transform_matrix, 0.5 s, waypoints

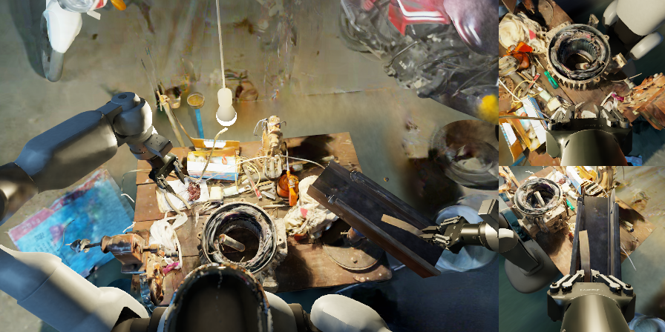R 223 -503 377, 26 34 -90, 79 -61 0, 14. L 392 158 324, -18 -25 -95, -82 57 1, 40. Camera -2 -31 1217, 46 -2 -89, -2 -100 2
right matrix: 0.549 0.793 0.263 0.223 0.714 -0.609 0.345 -0.503 0.434 -0.001 -0.901 0.377; gripper: 0.014
left matrix: -0.539 -0.823 -0.178 0.392 -0.786 0.567 -0.247 0.158 0.304 0.007 -0.953 0.324; gripper: 0.040

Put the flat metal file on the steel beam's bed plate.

right matrix: 0.562 0.781 0.273 0.215 0.703 -0.625 0.339 -0.545 0.435 0.002 -0.900 0.346; gripper: 0.000
left matrix: -0.538 -0.824 -0.177 0.392 -0.786 0.567 -0.248 0.158 0.305 0.006 -0.952 0.324
